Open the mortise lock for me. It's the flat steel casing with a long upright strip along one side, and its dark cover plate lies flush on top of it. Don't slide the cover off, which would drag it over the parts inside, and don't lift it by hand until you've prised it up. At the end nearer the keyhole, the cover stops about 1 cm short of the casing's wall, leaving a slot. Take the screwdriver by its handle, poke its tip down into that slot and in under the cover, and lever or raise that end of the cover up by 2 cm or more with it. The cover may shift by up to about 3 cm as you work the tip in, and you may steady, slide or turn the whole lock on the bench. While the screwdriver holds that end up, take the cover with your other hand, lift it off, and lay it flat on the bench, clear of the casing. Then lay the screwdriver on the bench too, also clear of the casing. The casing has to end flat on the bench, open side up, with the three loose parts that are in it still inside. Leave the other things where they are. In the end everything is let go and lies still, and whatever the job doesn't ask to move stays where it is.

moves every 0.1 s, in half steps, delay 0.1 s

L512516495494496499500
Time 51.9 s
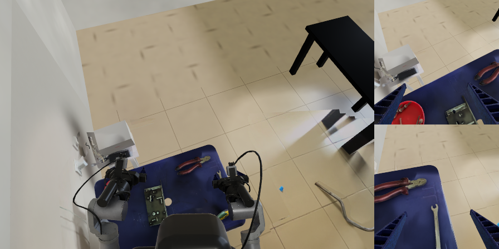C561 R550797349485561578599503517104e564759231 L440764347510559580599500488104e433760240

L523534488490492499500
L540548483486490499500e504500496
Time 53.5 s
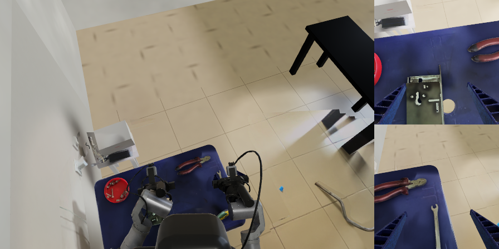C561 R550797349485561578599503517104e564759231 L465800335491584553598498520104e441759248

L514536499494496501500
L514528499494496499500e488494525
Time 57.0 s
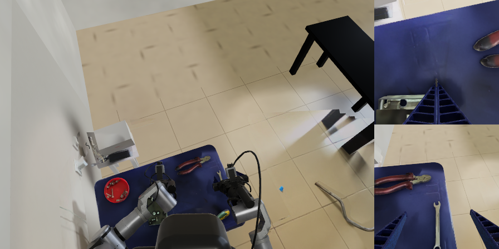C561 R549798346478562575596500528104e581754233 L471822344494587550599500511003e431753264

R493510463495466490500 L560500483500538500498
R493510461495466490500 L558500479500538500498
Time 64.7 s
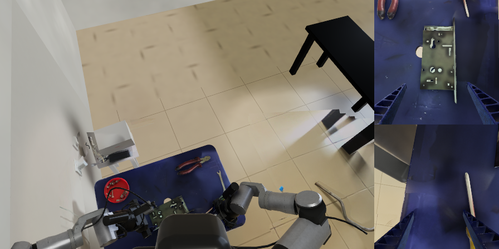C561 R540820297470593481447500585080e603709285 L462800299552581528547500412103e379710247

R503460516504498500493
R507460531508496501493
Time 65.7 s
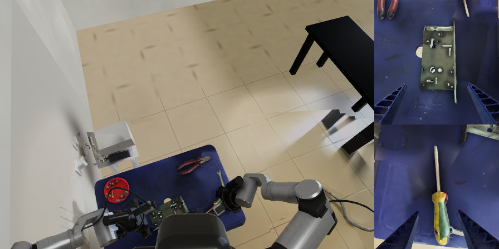C561 R544813316471596498441484579065e600695291 L462800299552581528547500412103e379710247

R505518512504498500500
R505520510
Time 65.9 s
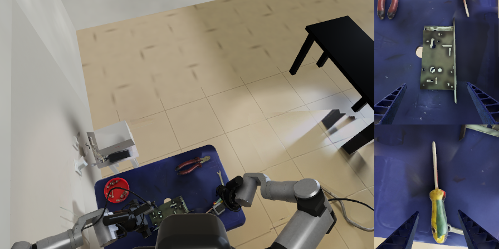C561 R544814317471596499441483579065e599695292 L462800299552581528547500412103e379710247

R505516508502498498500
R503508508e502510498
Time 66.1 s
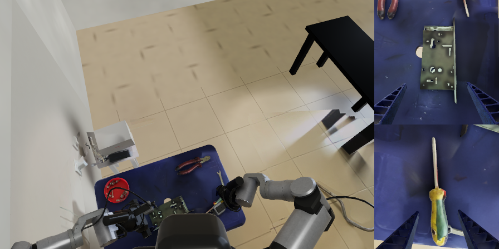C561 R545816318471596500440482578065e598695293 L462800299552581528547500412103e379710247

R502508502e507514495
R502512500
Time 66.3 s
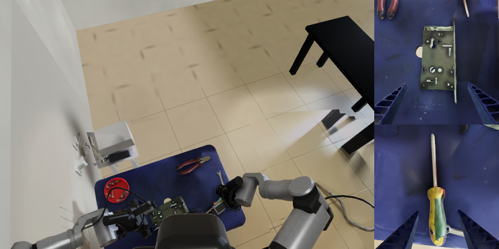C561 R545817319472596500440482578065e597695293 L462800299552581528547500412103e379710247

R502514498
R502514498e502514498
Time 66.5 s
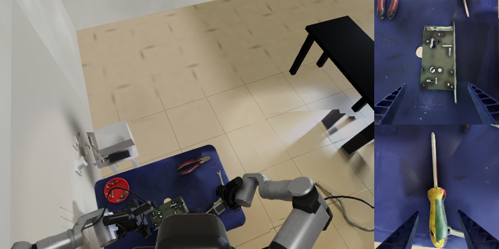C561 R545818319471596500440482578065e597697293 L462800299552581528547500412103e379710247

R500510500e505512494
R500504498
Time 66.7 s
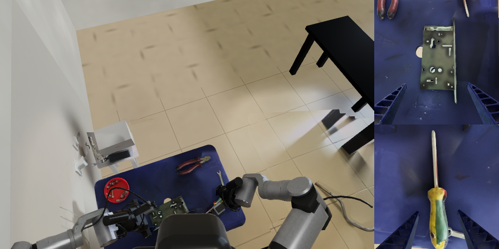C561 R545819319472596500440482578065e596697293 L462800299552581528547500412103e379710247

hold
hold
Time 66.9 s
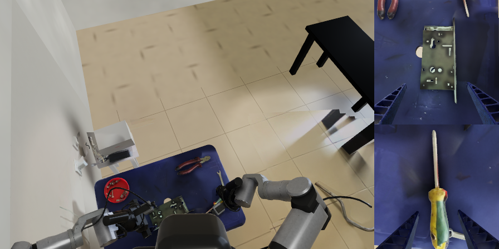C561 R545820319472596500440482578065e596698293 L462800299552581528547500412103e379710247

Re507506495
Re507506493
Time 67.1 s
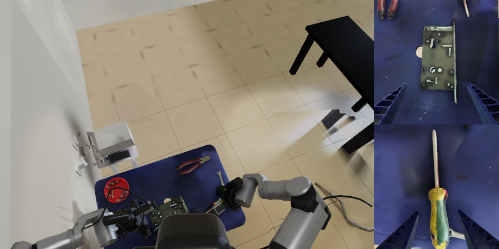C561 R545820319472596500440482578065e596697294 L462800299552581528547500412103e379710247

Re507506493
R498510502500498502475
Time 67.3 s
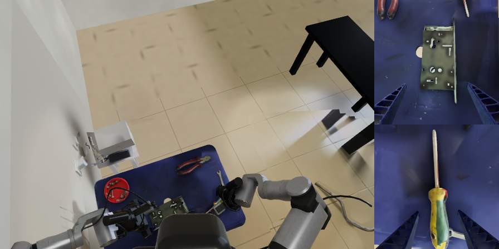C561 R545820319472596500440482578065e596697294 L462800299552581528547500412103e379710247

R498520504500498502475
R506514505500498498460e487504507
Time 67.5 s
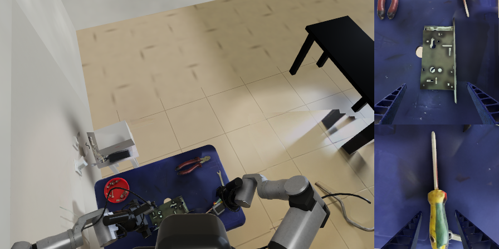C561 R544821319471596500440481577049e594697295 L462800299552581528547500412103e379710247

R506506503500500498460
R502502500500500500471
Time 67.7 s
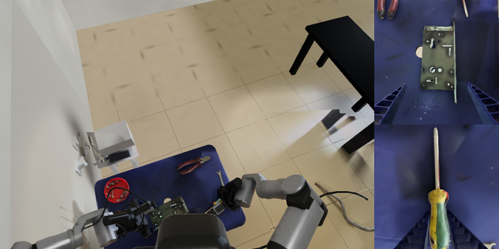C561 R544822320471596501439481577030e593697296 L462800299552581528547500412103e379710247

R502502500500500500472
R502502500500500500471
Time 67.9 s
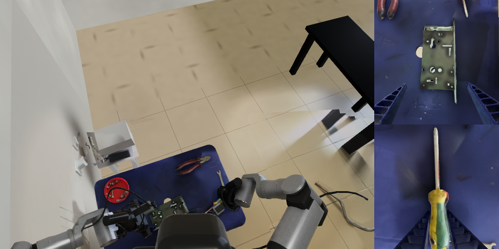C561 R544822320471596501439481577030e593697296 L462800299552581528547500412103e379710247

R502502500500500500471
R500484500
R496464502
R481440510505502494490
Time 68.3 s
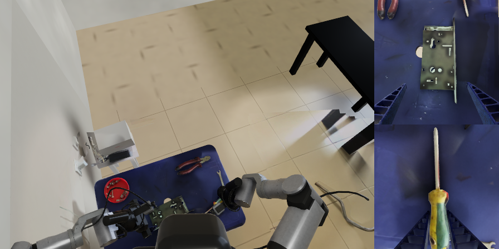C561 R544821319471596500439481577030e594697295 L462800299552581528547500412103e379710247

R466430517509504489490
R448438522516504479490e485496511
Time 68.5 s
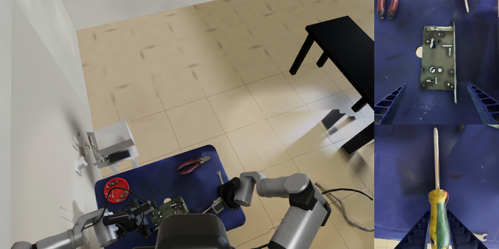C561 R543814321475597503440482578030e594692296 L462800299552581528547500412103e379710247

R444454521518508474490e466524519
R430462516520510476490
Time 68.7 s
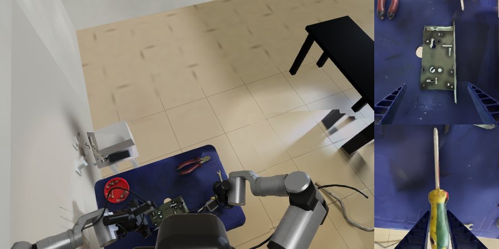C561 R539808323484598509441483579030e591692298 L462800299552581528547500412103e379710247

R440468517518510476490
R457478512514504483490
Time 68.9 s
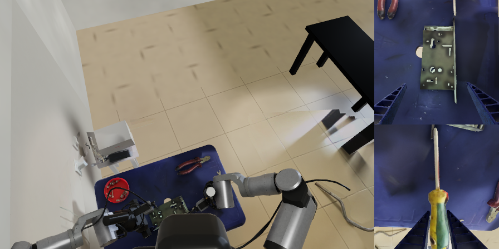C561 R533805325494598516443483580030e584694301 L462800299552581528547500412103e379710247

R467482513511504485490e459530512
R473484512511506485490e459534510
